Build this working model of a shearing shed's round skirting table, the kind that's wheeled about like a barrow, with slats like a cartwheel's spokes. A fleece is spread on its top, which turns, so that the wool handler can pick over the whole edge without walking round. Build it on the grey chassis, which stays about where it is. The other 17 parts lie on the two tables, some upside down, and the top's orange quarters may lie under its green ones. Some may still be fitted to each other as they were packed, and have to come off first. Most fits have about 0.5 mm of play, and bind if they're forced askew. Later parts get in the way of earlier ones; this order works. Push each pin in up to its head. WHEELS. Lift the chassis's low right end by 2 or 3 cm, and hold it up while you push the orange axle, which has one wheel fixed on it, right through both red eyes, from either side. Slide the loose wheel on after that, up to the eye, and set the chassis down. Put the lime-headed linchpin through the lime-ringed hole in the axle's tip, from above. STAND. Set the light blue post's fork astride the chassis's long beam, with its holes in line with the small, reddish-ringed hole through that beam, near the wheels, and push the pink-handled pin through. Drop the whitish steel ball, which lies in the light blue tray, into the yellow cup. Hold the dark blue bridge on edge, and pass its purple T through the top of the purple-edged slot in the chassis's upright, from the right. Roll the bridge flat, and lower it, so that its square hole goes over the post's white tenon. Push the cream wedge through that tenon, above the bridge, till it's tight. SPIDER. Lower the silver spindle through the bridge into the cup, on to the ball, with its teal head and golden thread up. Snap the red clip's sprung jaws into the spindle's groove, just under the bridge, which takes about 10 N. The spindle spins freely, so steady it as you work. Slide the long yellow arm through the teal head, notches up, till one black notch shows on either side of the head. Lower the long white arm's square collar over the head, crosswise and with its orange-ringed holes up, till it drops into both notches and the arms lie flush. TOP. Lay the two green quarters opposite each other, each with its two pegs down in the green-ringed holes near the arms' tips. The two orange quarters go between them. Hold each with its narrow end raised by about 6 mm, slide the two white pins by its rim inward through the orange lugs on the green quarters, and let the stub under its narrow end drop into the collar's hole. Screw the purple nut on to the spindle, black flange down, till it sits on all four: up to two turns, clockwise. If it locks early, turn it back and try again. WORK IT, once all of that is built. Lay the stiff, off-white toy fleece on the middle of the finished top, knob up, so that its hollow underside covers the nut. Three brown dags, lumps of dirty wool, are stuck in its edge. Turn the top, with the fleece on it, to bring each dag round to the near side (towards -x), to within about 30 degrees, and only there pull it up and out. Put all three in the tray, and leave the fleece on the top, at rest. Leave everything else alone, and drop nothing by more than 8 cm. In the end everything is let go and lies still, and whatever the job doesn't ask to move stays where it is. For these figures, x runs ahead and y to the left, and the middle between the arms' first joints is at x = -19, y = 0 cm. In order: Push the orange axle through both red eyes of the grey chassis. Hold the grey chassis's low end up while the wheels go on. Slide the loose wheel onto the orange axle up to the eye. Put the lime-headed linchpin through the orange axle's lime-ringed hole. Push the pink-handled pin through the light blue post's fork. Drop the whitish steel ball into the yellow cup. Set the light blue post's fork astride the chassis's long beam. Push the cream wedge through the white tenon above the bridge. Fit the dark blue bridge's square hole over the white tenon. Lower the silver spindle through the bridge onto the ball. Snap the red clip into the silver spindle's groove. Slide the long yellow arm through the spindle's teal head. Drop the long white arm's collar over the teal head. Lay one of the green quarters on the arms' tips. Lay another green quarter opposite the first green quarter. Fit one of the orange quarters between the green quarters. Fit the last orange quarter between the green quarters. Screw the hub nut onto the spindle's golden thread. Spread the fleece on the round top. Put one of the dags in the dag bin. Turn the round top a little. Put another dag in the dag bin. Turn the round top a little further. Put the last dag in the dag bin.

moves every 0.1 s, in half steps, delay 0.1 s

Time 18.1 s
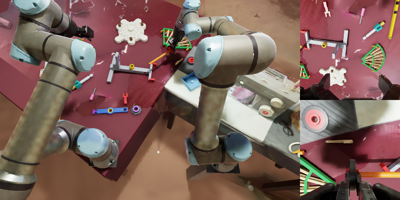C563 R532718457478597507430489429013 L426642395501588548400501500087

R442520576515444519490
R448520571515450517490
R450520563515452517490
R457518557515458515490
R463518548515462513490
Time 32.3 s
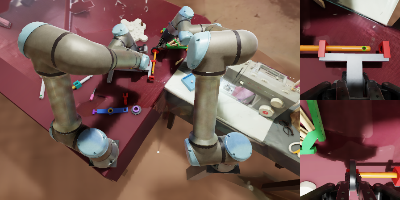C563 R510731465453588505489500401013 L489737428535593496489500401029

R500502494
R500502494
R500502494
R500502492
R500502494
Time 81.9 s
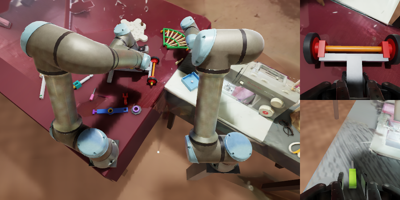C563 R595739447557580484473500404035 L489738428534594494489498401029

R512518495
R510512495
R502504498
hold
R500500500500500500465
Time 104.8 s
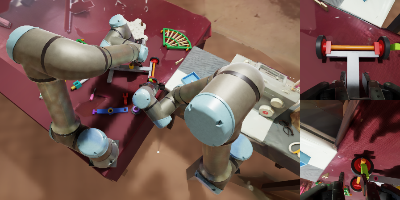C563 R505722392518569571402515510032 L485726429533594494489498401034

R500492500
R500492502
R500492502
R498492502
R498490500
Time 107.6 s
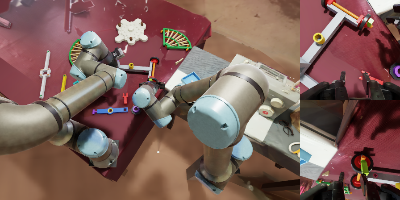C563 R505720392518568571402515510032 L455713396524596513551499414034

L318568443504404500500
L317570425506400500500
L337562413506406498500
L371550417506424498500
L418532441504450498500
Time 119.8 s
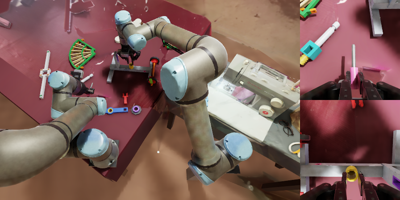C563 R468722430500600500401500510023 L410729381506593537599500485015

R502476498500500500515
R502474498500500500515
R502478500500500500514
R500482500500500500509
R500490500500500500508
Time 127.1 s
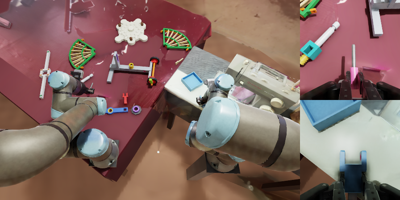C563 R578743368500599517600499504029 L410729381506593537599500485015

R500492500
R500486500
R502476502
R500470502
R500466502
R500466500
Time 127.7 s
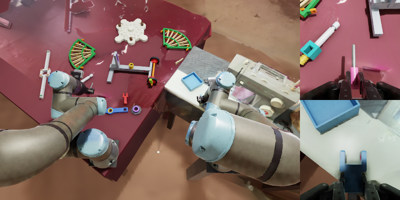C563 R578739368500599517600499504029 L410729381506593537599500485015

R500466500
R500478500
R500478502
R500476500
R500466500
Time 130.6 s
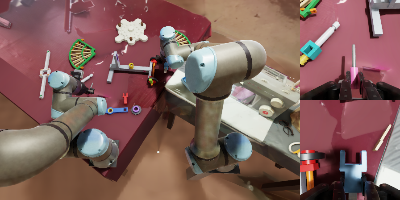C563 R524736432506599516598498478029 L410729381506593537599500485015

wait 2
R500514500
R500526500
R500536500
R500536498
R500530498
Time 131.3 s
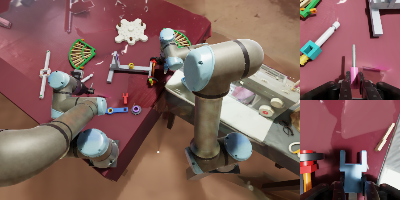C563 R524740433506598516598498478029 L410729381506593537599500485015

R500522498
R500514498
R500510498500500500514
R500506498500500500508
R500504498500500500508
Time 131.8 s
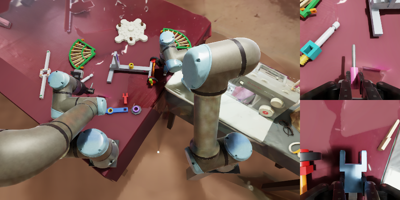C563 R524744433506598516598498478032 L410729381506593537599500485015

hold
hold
hold
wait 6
R500498500504500498500
R500498500508500498500
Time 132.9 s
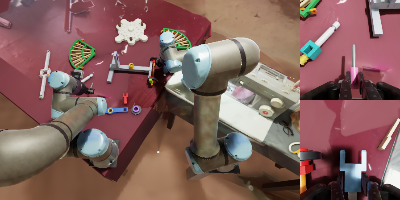C563 R524744432506598517598498478037 L410729381506593537599500485015

R500496502522500497500
R502494504530500496500
R500490504540500494500
R500490504540500492500
R500494502542500492500
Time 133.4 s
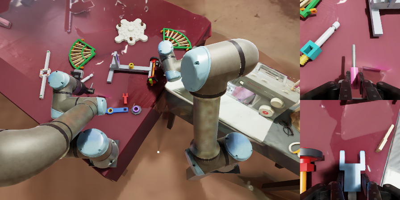C563 R524743433509593536598499478037 L410729381506593537599500485015

R502498502540500492500
R500498502540500492500
R500498504540500492500
R500500502532500494500
R502502502526500496500
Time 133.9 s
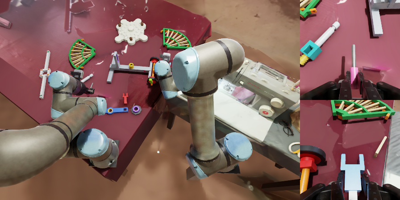C563 R524743434515576563597499477037 L410729381506593537599500485015

R500502500512500497500
hold
R500500500500500500463
R500496502500500500463
R500496504500500500464
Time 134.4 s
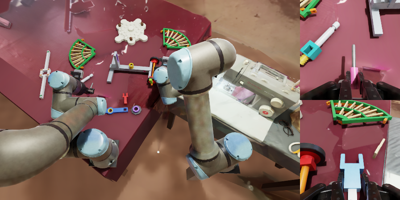C563 R524743433516571569597500477032 L410729381506593537599500485016

R500500502500500500471
R500498502500500500471
R500500500500500500471
hold
hold
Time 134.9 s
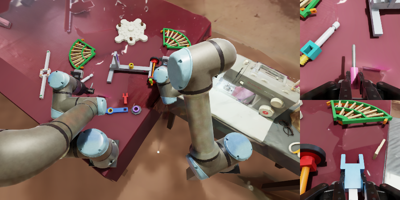C563 R524743434516571568597500477029 L410729381506593537599500485016

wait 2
R500496500
R500492500
R500480500
R500472500
R500466500
R500468500
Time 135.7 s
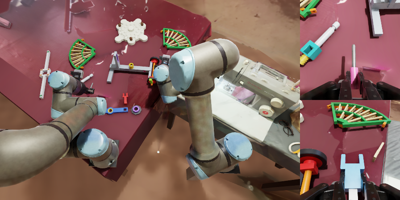C563 R524739434516571569597500477029 L410729381506593537599500485016

R500468498
R500466498
R500466498
R500470500
R500472500
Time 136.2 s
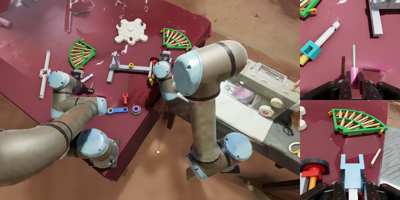C563 R524732434516571569597500477029 L410729381506593537599500485016

R500472500
R500480500
R500490500
hold
hold
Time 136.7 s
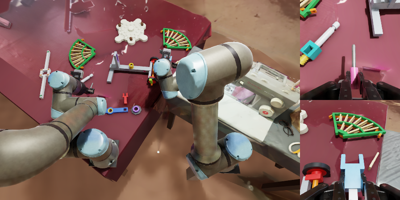C563 R525728434516571568597500477029 L410729381506593537599500485016

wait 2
L504500506
L521504517
L544506535498500500490
L573510552496498500490
L598510562
L622512565498498502490
L642512564502498504490
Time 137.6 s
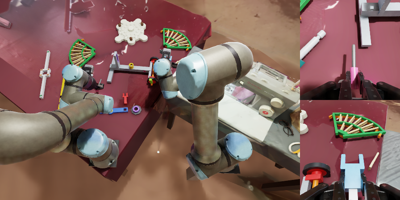C563 R525728434516571568597500477029 L424731390505593535599500486016

L660514557504496504490
L673514544506496502490
L678514530508498498490
L673512514508500498490
L658512501510500495490
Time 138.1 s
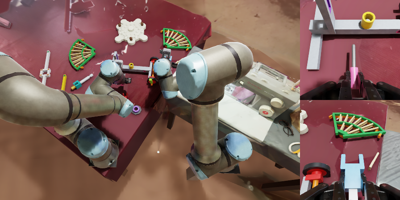C563 R525728434516571568597500477029 L461734401503592539599501488016

L638508492508500498490
L608508490508500496490
L568504492
L530502496
L508500500
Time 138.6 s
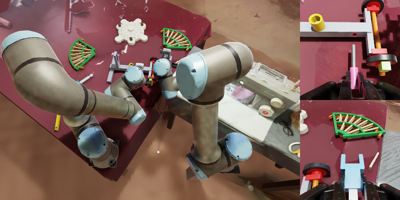C563 R525728434516571568597500477029 L486735399506590544599499488016

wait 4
R498500500500502504490
R496498498495504514490
R492496492490510529490
R489494485480516541490
R484490473475524552490
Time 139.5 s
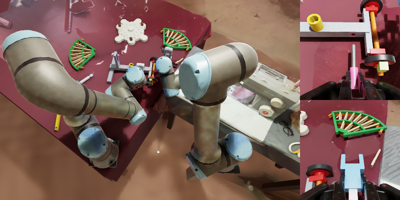C563 R523727433511575565596509474029 L486735399506590544599499488016

R480482463468532562490
R477470451464538568490
R474460439458542571490
R472450432456546569490
R470442428452548567490
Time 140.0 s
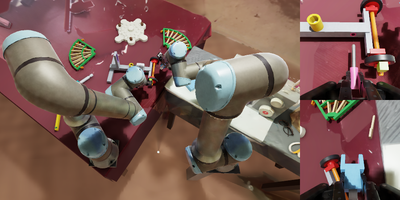C563 R519721423484589543571541443029 L486735399506590544599499488016

R470436430454546563490
R472432434455542557490
R475438443463536546490
R481450455470528534490
R488470473481518521490
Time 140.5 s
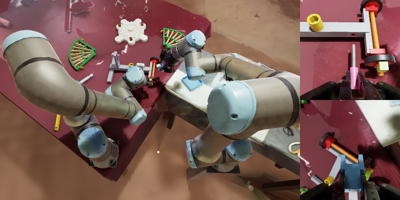C563 R512707409455586523528539412029 L486735399506590544599499488016

R495486486491508511490
R500498496
hold
R500504498
R500504498
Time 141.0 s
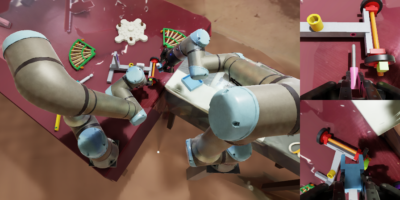C563 R511704407450584521520535408029 L486735399506590544599499488016

R500504498
hold
R489504511496504504490
R464512536485512515490
R430526570470524528490
R405542594458532539490
R399556596452534539490
R413558581456528535490
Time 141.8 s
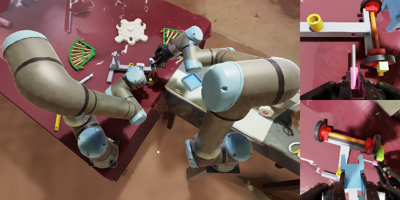C563 R499709419438577514501518402029 L486735399506590544599499488016

R441544554467518524490
R471522526485508511490
R492506506
hold
hold
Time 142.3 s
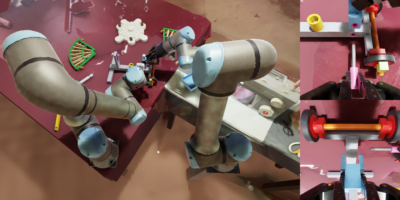C563 R489716428429571507489500401029 L486735399506590544599499488016

hold
R498502500
R500506500
R500508500
R500510500
R500510500
R500510500
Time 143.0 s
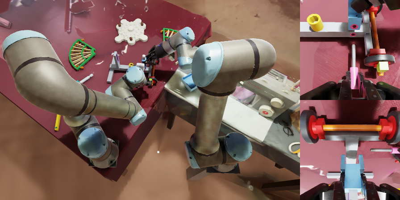C563 R489717428430571507489500401029 L486735399506590544599499488016

R500508500
R500508500
R500506500
R502506500
R502506500
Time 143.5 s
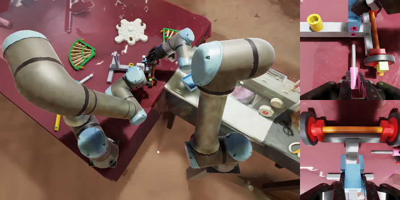C563 R489719428430571507489500401029 L486735399506590544599499488016

R500506500
R500506502
R500506502
R502508500
R502506500
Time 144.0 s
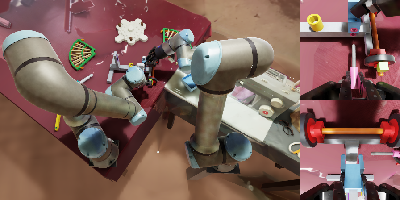C563 R489720428430571507489500401029 L487735399506590544599499488016

R502506500
R500506502
R500506502
hold
hold
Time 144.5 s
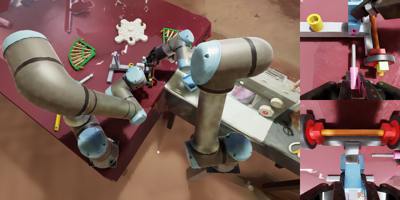C563 R489721428430571507489500401029 L487735399506590544599499488016

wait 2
R502500500
R502502500
R502504500
R500506500
R500508500
R500508500
R500510498
R500510498
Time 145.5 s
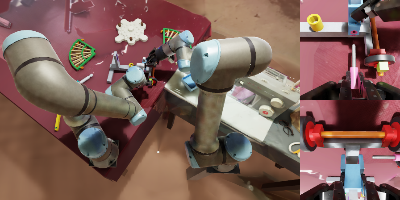C563 R489723428430571507489500401029 L487735399506590544599499488016

R500510498
R500508500
R502508500
R500508500
R500508500
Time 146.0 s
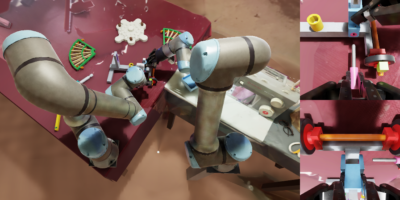C563 R489724428430571507489500401029 L487735399506590544599499488016

R500508500
R500506498
R500506498
R500506498
R500508500
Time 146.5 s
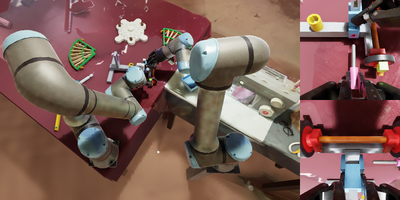C563 R489726428430571508489500401029 L487735399506590544599499488016

R500506500
R500504500
R500504500
R500506500
R500506500
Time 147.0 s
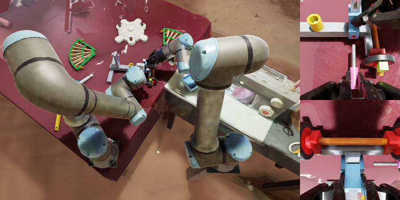C563 R489727428430571507489500401029 L487735399506590544599499488016

R500504498
R500504498
hold
hold
hold
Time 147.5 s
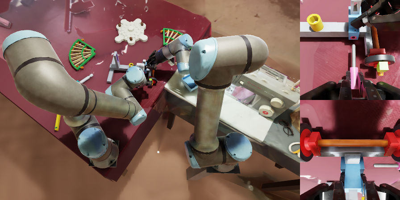C563 R489728428430571508489500401029 L486735399506590544599499488016

hold
L500502502
L500502504
L502504508
L502504508
L502506508500498500490
L500504508
L500504508
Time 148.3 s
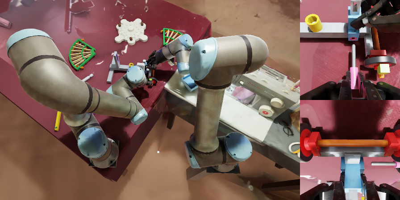C563 R489728428430571508489500401029 L487736401506590544599500488016

L500502506
L500502504
R500500500500500500514 L500502504
L500502506
L500502506
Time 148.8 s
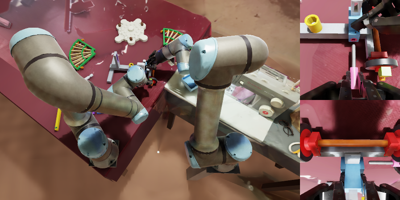C563 R489728428430571507489500401032 L487737402505590544599500489016

R500498502500500500496 L500500506
R500498502500500500489 L500502506
R500498502500500500490 L502500506
L502502506
L500500506
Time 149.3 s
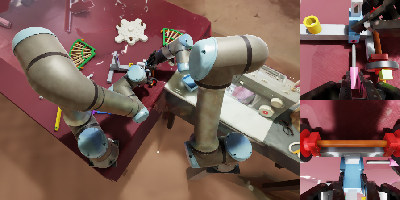C563 R489728428430571507489500401032 L487737403505590544599500489016

L500502506
L500498506
hold
hold
hold
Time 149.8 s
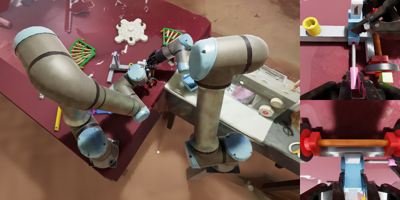C563 R489728428430571507489500401032 L487738404505590544599500489016

hold
hold
L500498500
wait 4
L500500502
hold
L500500506
L500500506
L500500508
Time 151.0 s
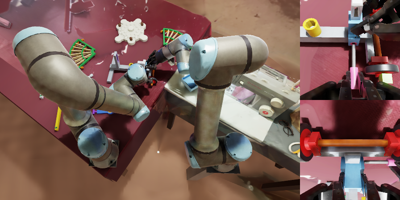C563 R489728428430571507489500401032 L487737405505590544599499489016

L500500508
L500500506
L500500506
L500500504
L500500506
